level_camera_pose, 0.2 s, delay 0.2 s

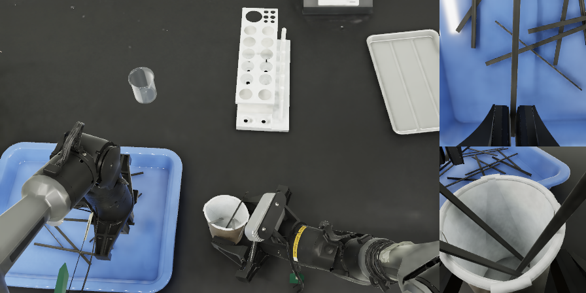R -14 819 307, -82 41 40, 45 2 89, 54. L -181 794 304, 0 100 0, 12 0 99, 3. Camera 862, -3 87 48, 100 4 0
R497705327418541540545502589054 L455699326500600500512500599003

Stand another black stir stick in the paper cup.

L463689326519598505510493599001
